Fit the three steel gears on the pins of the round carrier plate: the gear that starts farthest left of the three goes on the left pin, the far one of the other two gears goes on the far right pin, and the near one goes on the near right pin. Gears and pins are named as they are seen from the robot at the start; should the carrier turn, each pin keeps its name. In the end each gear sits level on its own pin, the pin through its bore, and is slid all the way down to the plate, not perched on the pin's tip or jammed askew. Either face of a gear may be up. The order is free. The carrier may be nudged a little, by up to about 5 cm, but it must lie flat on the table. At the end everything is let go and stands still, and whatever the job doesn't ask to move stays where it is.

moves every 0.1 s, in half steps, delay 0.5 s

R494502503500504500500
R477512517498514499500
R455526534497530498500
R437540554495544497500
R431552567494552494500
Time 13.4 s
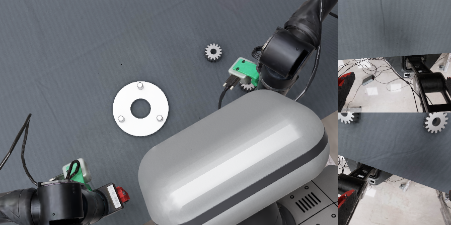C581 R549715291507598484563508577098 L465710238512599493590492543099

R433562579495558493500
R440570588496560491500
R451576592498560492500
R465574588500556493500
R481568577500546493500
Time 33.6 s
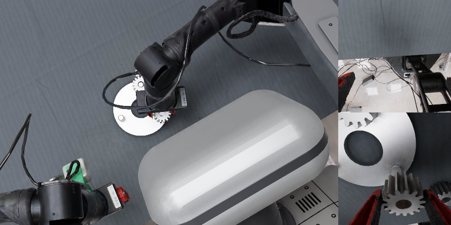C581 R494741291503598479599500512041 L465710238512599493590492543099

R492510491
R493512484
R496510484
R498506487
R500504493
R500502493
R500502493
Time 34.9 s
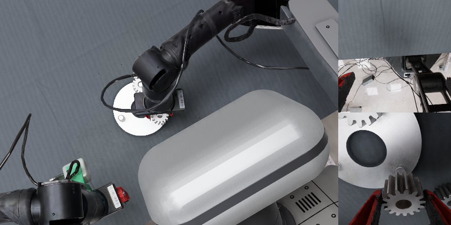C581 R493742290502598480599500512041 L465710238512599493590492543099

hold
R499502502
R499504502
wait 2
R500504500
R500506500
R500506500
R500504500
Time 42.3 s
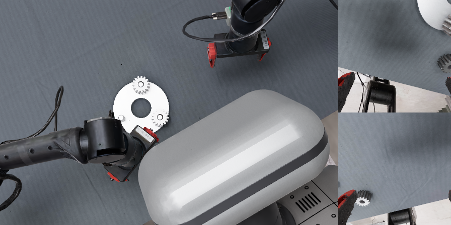C581 R535726318503598479599499512097 L486728266520598493558494581099

L533506507
L512500503
L506498501
L504498500
L504498500
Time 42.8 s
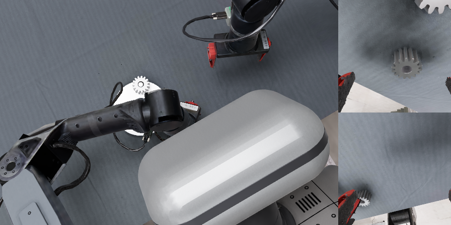C581 R535726318503598479599499512097 L512741278526596492529500596099

L504500500
L504500500
hold
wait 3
L502512501502500501466
L503524502500500500466
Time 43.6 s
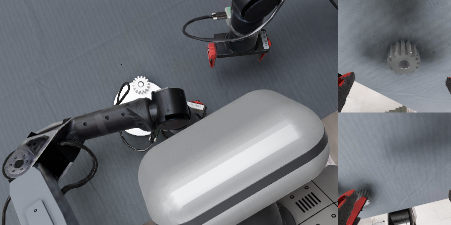C581 R535726318503598479599499512097 L515742279527596492528501596099

L504530498497502501479
L503530499499502502495
L502528501
L501526498
L499522497
L499516497
L499512497
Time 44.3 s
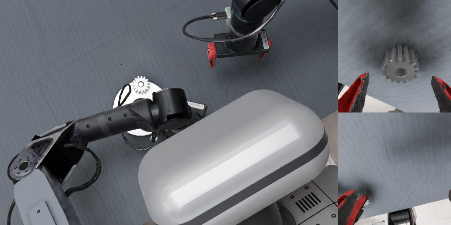C581 R535726318503598479599499512097 L515746280527596492528500596065

L498506499500500500460
L499504497500500500460
L497502498500500500460
L497502498500500500460
L498502499500500500460
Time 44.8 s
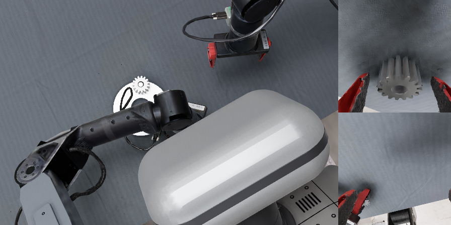C581 R535726318503598479599499512097 L516751280526596492528500596065

L497502498500500500460
L497490498
L498478499
L498468499
L496464502
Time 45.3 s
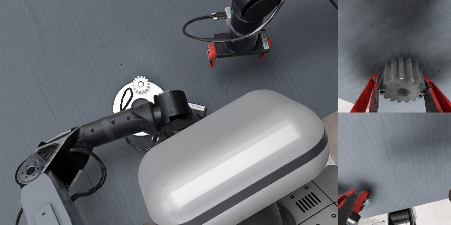C581 R535726318503598479599499512097 L516752280526596492528500596042

L496468500
L497468498
L498466499
L497464501
L497464501
L500466500
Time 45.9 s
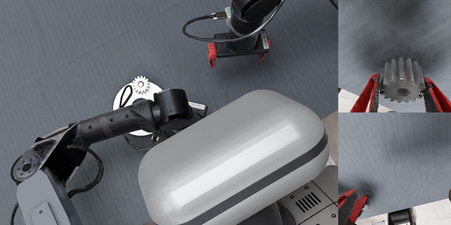C581 R535726318503598479599499512097 L516747280527596493527500596042

L503478499
L505490499
L506494497
L506494497
L506494497
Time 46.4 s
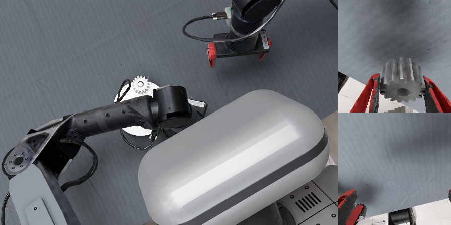C581 R535726318503598479599499512097 L515740280526596492527500596042

L506494497
L505496499
hold
hold
hold
hold
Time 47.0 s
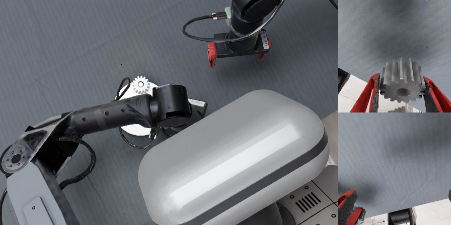C581 R535726318503598479599499512097 L515738280526596492527500596042

L492502502499502502490
L474506508499506502490
L446512517498510503490
L416516525497510505490
L388520530499510506490
L376518530497512505490
L371514527498510503490
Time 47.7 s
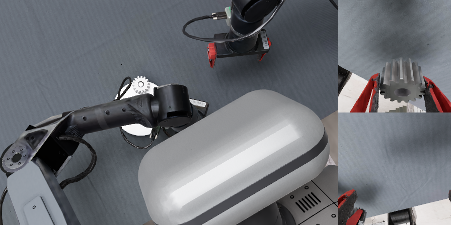C581 R535726318503598479599499512097 L515738280526596492530500595042

L373510528499508502490
L377506521499508502490
L392502516500504500490
L413500510500502500490
L440500504
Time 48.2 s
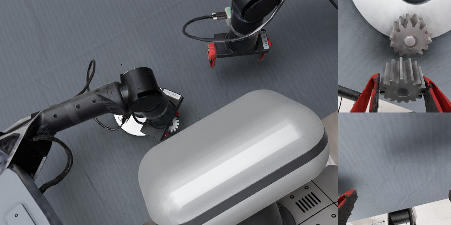C581 R535726318503598479599499512097 L494740286523596486547501588042

L467502502
L482502499
L485502498
L485502498
L485502498
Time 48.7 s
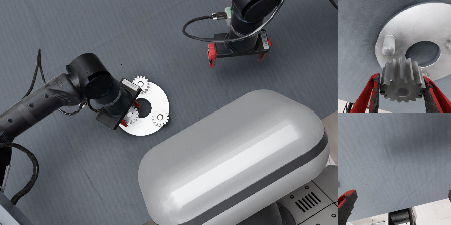C581 R535726318503598479599499512097 L475740290523596485554500584042

L485502498
L488502497
L494500499
hold
hold
hold
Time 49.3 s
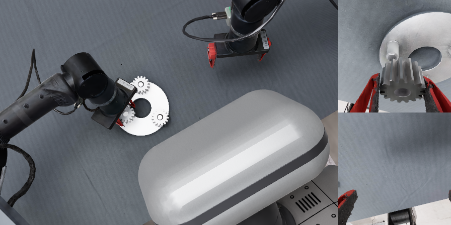C581 R535726318503598479599499512097 L473740290523596485553500585042

L495504497
L487512495
L483514493
L490512494
L497506498
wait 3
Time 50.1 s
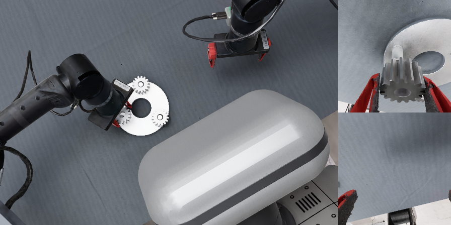C581 R535726318503598479599499512097 L471741289523596485553501585042

hold
hold
hold
L500502500
L502504501
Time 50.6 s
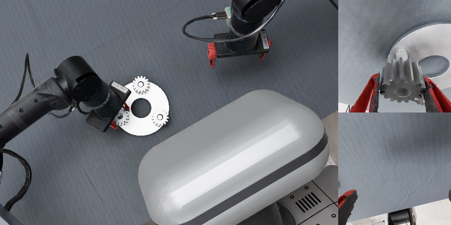C581 R535726318503598479599499512097 L470742288523596485553501585042

L502504501
L502504501
L503504502
L503504502
L504504500
L504504500
L504506500
L503506499
L503506499
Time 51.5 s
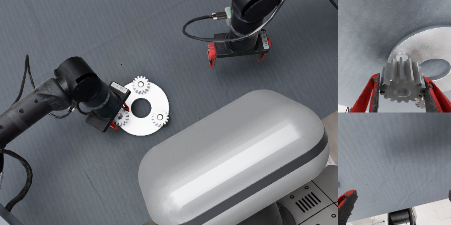C581 R535726318503598479599499512097 L470743288523596485552501585042

L503504499
hold
hold
hold
hold
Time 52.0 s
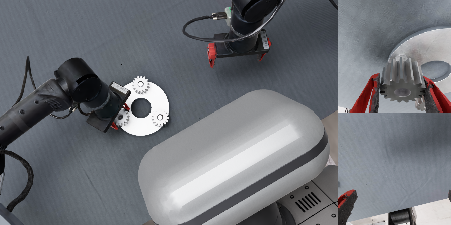C581 R535726318503598479599499512097 L470745288524596485552501585042

L502508501
L502518501
L502522501
L503518499
L503512502
L503508502
L503504502
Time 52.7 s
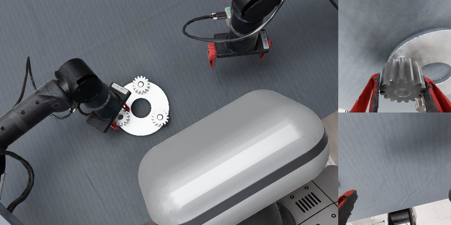C581 R535726318503598479599499512097 L470746289524596485552500585042

L504502500
L504502500500502500523
L503502502500502500523
L503502502500502500519
L504500500
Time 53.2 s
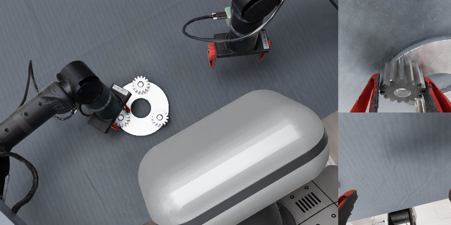C581 R535726318503598479599499512097 L470750289524596485552501585042

hold
hold
hold
L500488500
L500476500
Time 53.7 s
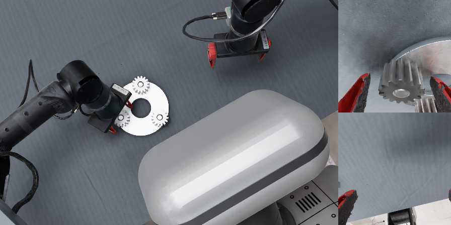C581 R535726318503598479599499512097 L470750289524596485553500585063

L497468501
L498474499
L497476498500498500536
L496474495500498500536
L492476498500498500522
L489488498498498499505
L489498496
L489500496
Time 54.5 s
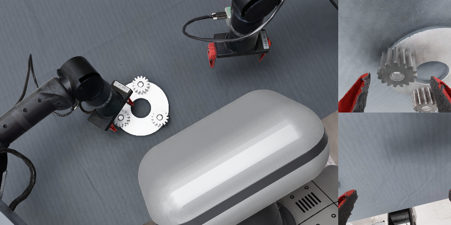C581 R535726318503598479599499512097 L471745289523596485554500584070

L489500496
L489500496
L490500497
L492500498
L497500498
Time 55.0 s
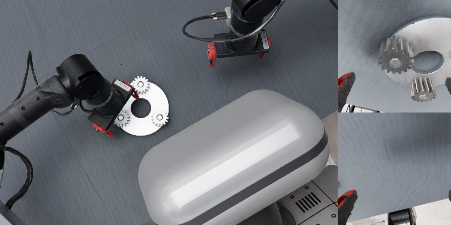C581 R535726318503598479599499512097 L472741289524596485554500584098

hold
hold
hold
hold
L486492492
L455470470
